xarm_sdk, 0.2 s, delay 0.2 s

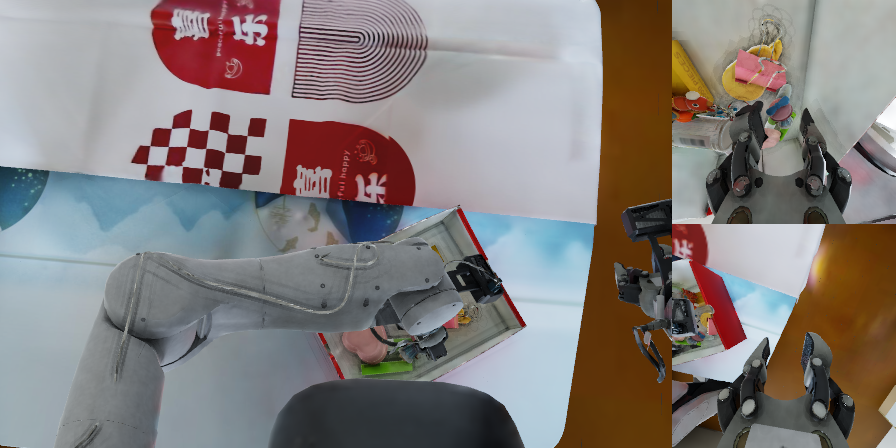R 377 -355 192, 48 15 -87, 29 -96 0, 46. L 268 -95 52, -18 -16 -97, -82 -51 24, 47. Camera 189 32 1287, 19 2 -98, 8 -100 0
right.set_servo_cartesian([377.0, -354.9, 192.5, -180.0, -29.9, 17.0])
right.set_gripper_position(325)
left.set_servo_cartesian([268.0, -94.5, 52.3, 166.2, -1.9, -57.5])
left.set_gripper_position(329)

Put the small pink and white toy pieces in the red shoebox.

right.set_servo_cartesian([377.2, -354.9, 192.5, -180.0, -30.0, 17.0])
right.set_gripper_position(323)
left.set_servo_cartesian([268.5, -93.7, 85.4, 166.9, -3.8, -57.5])
left.set_gripper_position(330)
